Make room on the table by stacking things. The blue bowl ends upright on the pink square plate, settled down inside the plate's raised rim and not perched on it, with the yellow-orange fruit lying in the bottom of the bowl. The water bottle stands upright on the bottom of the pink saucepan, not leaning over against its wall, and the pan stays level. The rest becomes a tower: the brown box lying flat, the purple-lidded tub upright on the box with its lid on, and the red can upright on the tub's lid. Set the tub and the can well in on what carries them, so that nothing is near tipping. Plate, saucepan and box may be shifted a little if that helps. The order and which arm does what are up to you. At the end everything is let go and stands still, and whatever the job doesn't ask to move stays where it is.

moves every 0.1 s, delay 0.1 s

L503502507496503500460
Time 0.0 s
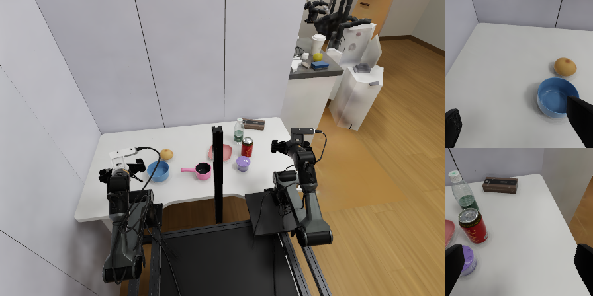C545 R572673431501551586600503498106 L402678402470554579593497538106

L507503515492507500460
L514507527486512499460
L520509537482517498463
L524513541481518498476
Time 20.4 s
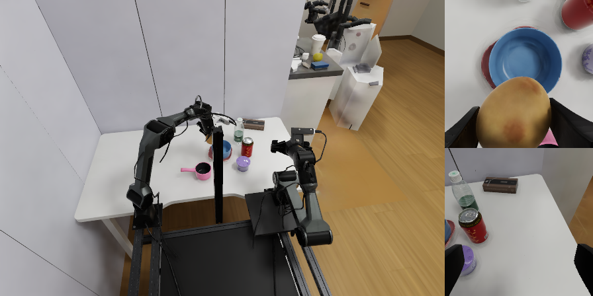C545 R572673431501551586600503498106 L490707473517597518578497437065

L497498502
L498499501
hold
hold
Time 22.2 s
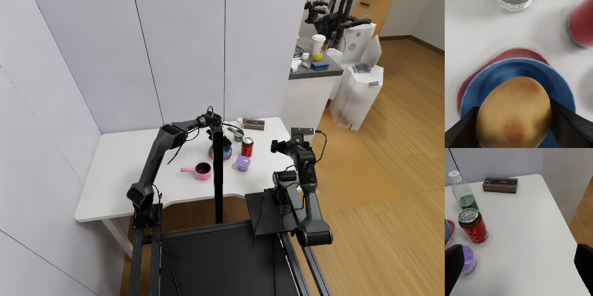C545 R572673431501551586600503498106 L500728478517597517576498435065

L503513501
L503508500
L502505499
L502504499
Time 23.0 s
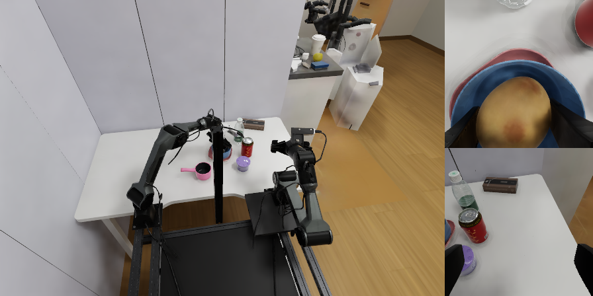C545 R572673431501551586600503498106 L501731479518597518576498435065

L501501499
hold
hold
hold
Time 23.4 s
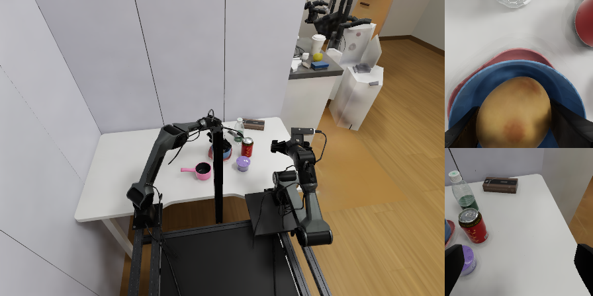C545 R572673431501551586600503498106 L501731479518597518575498434065

L501500500500500500514
L501500500500500500508
L501500500500500500505
hold
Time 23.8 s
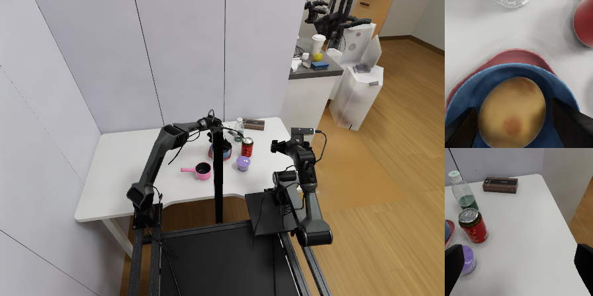C545 R572673431501551586600503498106 L501731478518597518575498434073

hold
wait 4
R498503506496500503500 L498488500
R495505513492500506500 L497477498
R489511524486500509500 L495468496
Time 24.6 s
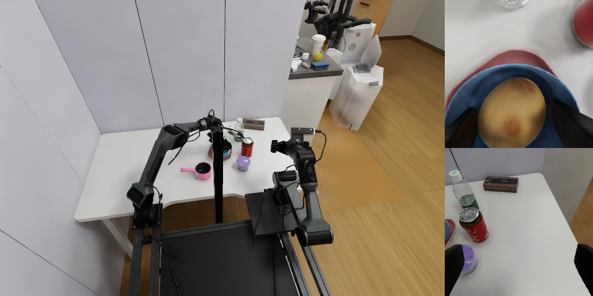C545 R571674432498555584600506498106 L501730478518597517575498434073

R485513532482501510500 L495461496
R481514534482502508500 L489459498501498499500
R478515533483502507500 L482459499502496499500
R476515528486502504500 L470453501503494498500
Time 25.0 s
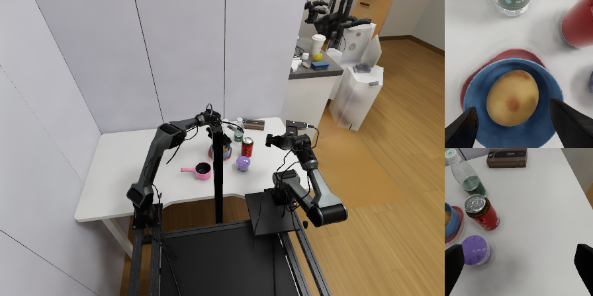C545 R566681442493572569599515495106 L500718478519596519576498435073

R473515523488502503500 L459447500504491498500
R467523523488504500500 L449443497504489498500
R460533524485504498500 L443441494505488498500
R449542518484503496500 L440444489506487498500
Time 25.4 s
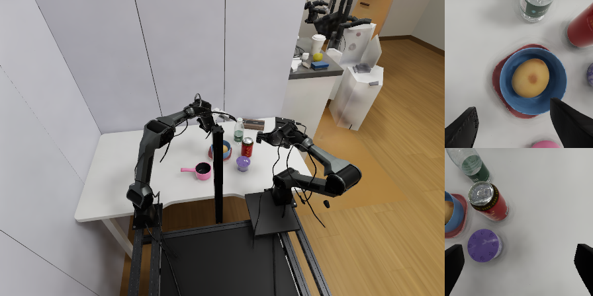C545 R555690448493584554598515490106 L486699479520594527582500442073

R444547513486501494500 L439446485506487498500
R447547504489501493500 L438450479506486498500
R452546498492500493500 L437453475506486498500
R463538495495500494500 L437458469507486498500
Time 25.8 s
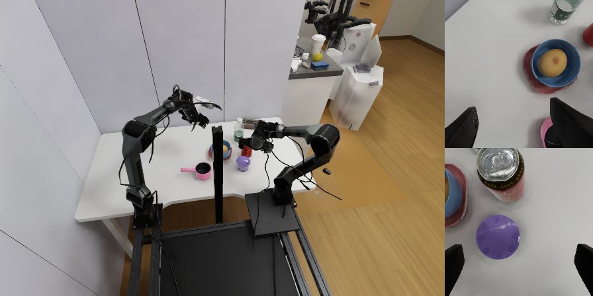C545 R538707449501592538599504487106 L466680474518591538589502454073

R472530494497500495500 L437461466507485498500
R484517497499500497500 L437466460508485497500
R492507501 L437470456508484497500
R496501503 L439476451508484498500
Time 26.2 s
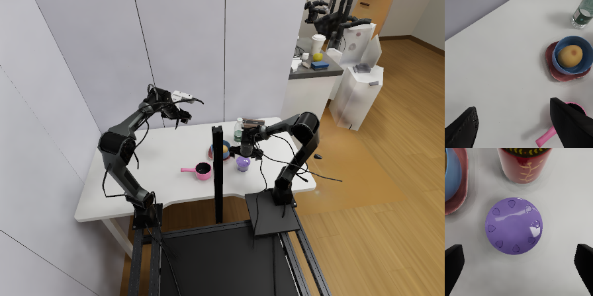C545 R532715447505594535599499487106 L446666462514585550595503469073

R497499503 L441480448508483498500
R498499503 L443488443509482498500
R498500503 L445494439509482498500
R499500502 L449502436510481498500
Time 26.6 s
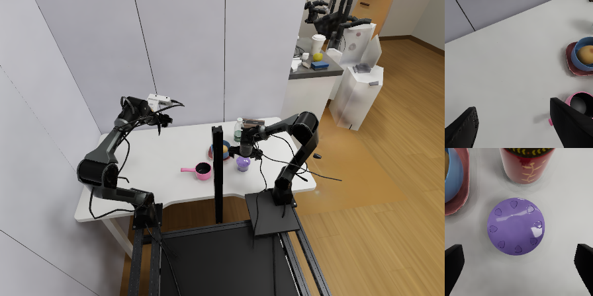C545 R531715448505593536599499487106 L427660444505578562599503488073

L452508434510481498500
L460514441509482498500
L468517449508484499500
L473525450509484499500
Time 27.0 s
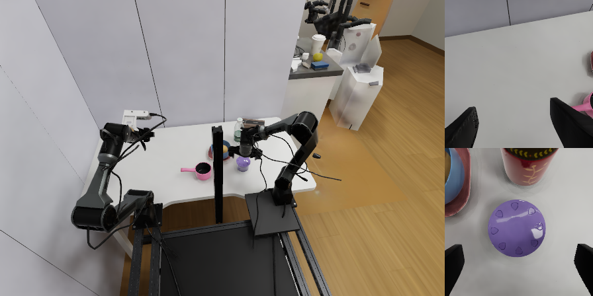C545 R531715448506593536599499487106 L412661423492568573600502509073

L474532447510482499500
L475536451511481499500
L478537457510482499500
L484533469508485499500
